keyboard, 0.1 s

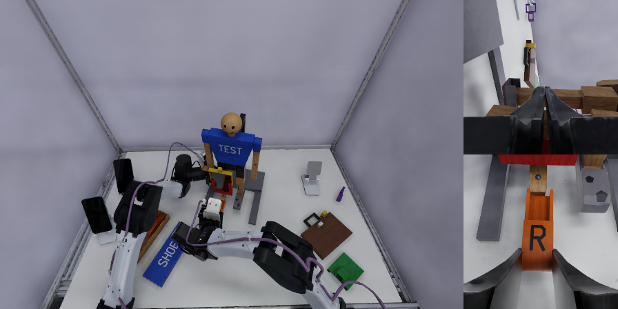R -62 767 404, 23 32 92, 97 0 -25, 31. L -22 720 568, 96 8 27, 10 -99 -7, 0. Camera 836, 0 72 69, 100 0 0

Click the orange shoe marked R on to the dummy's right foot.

R> x31 L> a1 s2 k1
